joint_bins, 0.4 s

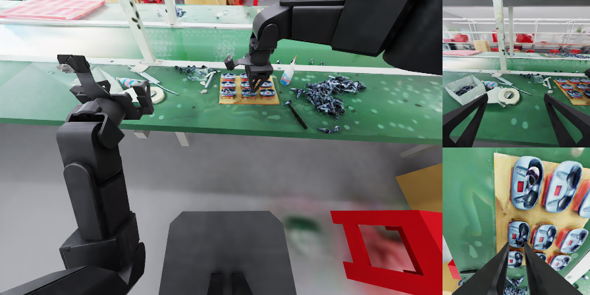R joints -89 15 104 -53 -81 57 69, 658 -89 40, -2 0 -100, 99 10 -2, 26. L joints 3 -11 9 130 14 0 -48, 530 264 142, 100 -1 -8, -1 -100 0, 99. Torso joints 160. Base. Camera 217 27 368, 50 0 -87, 0 -100 0

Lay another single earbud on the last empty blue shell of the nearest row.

121 164 118 105 169 180 105 67 128 128 128 128 128 128 128 251 128 128 128 128
